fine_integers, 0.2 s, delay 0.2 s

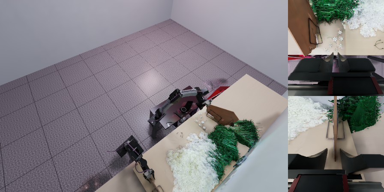R 385 -259 25, 96 -17 -21, -18 -98 -1, 45. L 301 585 161, 75 -11 -65, -13 -99 2, 14. Camera 378 -354 1431, -41 40 -82, 70 72 0
38542,-25947,2483,23511,-2260,19075,4495,30093,58497,16108,27851,-1705,12849,1407

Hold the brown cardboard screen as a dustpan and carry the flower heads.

39293,-26474,3014,23279,-2108,19229,4462,30093,58488,16116,27847,-1700,12841,1385
